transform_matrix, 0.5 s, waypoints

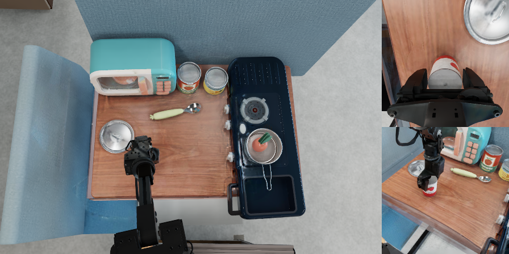R 284 69 49, -1 0 -100, 100 1 -1, 51. Camera 147 3 911, 26 -6 -96, 2 -100 6
matrix: -0.012 1.000 -0.012 0.284 1.000 0.012 -0.002 0.069 -0.002 -0.012 -1.000 0.049; gripper: 0.051

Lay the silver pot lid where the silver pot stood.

matrix: -0.013 1.000 -0.005 0.283 1.000 0.013 0.000 0.074 0.000 -0.005 -1.000 0.084; gripper: 0.052
